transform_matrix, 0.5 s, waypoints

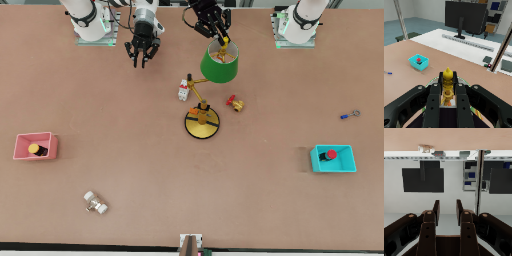R 328 -216 213, 99 -6 -12, 6 100 0, 29. L 363 100 399, 82 50 -28, 53 -85 4, 20. Camera 889 6 1027, -34 -1 -94, -1 100 0
right matrix: -0.118 0.056 0.991 0.328 0.005 0.998 -0.056 -0.216 -0.993 -0.001 -0.118 0.213; gripper: 0.029
left matrix: 0.217 0.532 0.819 0.363 0.183 -0.846 0.501 0.100 0.959 0.041 -0.280 0.399; gripper: 0.020

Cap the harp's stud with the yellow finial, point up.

left matrix: 0.212 0.531 0.820 0.363 0.184 -0.846 0.500 0.100 0.960 0.046 -0.277 0.389; gripper: 0.000
